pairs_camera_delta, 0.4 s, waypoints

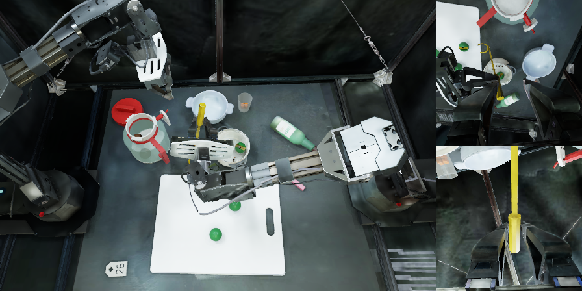R -47 -66 724, -9 -71 70, -98 -7 -19, 16. L -119 -136 667, 13 53 84, -12 -83 54, 34. Camera 811, -1 -44 -90

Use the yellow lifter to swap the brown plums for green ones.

R: position x=-37 y=-13 z=+2 rotation rx=+8.6 ry=+8.8 rz=-9.0 grip=-16 | L: position x=+0 y=+0 z=+0 rotation rx=+0.1 ry=+0.0 rz=-0.1 grip=+1
